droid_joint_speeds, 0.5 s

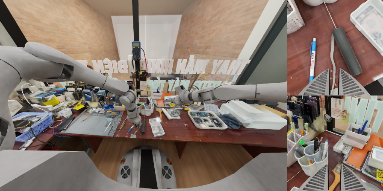R joints 21 -79 -128 -119 87 -14 -9, 381 -183 207, 69 42 -58, 52 -85 0, 26. L joints -20 34 130 -106 -139 31 37, 218 79 47, 18 -10 -98, -48 -88 0, 18. Base. Camera -235 25 618, 86 0 -50, 0 -100 0

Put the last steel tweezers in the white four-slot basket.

[0.00, 0.00, 0.00, 0.00, 0.00, 0.00, 0.00, 0.78, 0.04, -0.01, 0.01, 0.03, 0.02, 0.01, -0.01, 0.85, 0.000, 0.000, 0.000]
